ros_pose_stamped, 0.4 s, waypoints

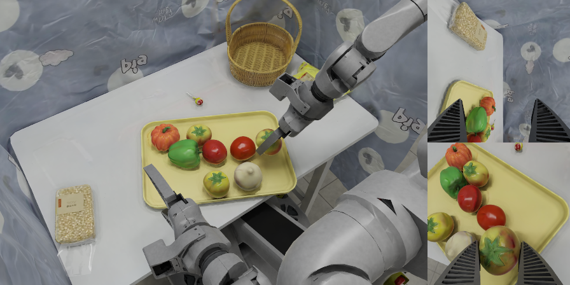R 379 -96 87, 29 24 -93, 26 -95 -17, 73. L 361 248 185, 93 -3 -38, 38 0 93, 119. Camera -46 379 906, 50 -34 -80, -56 -83 0
right_pose: {position: {x: 0.3791, y: -0.0965, z: 0.0872}, orientation: {x: -0.974, y: -0.119, z: -0.160, w: 0.105}}
right_gripper: {position: 0.0726}
left_pose: {position: {x: 0.3609, y: 0.2483, z: 0.1852}, orientation: {x: 0.593, y: 0.580, z: 0.388, w: 0.401}}
left_gripper: {position: 0.1191}

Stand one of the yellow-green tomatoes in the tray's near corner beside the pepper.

right_pose: {position: {x: 0.3950, y: -0.0414, z: 0.1236}, orientation: {x: -0.963, y: -0.188, z: -0.156, w: 0.115}}
right_gripper: {position: 0.0677}
left_gripper: {position: 0.1190}
